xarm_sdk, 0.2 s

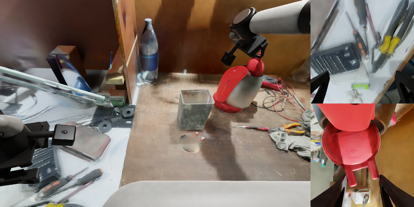R 638 -343 259, 19 -75 -64, 97 25 -1, 45. L 226 349 181, -1 5 -100, -97 -26 0, 89. Base. Camera 66 61 557, 70 0 -72, 0 -100 0
right.set_servo_cartesian([638.1, -343.3, 259.4, -178.8, 50.2, 105.6])
right.set_gripper_position(425)
left.set_servo_cartesian([225.8, 348.6, 180.9, 180.0, 3.1, -75.2])
left.set_gripper_position(844)
base.move(0.0, 0.0, 0.0)

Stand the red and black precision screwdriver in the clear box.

right.set_servo_cartesian([638.5, -342.8, 257.1, -178.8, 50.2, 105.8])
right.set_gripper_position(0)
left.set_servo_cartesian([225.7, 348.7, 180.8, 180.0, 3.1, -75.0])
left.set_gripper_position(850)
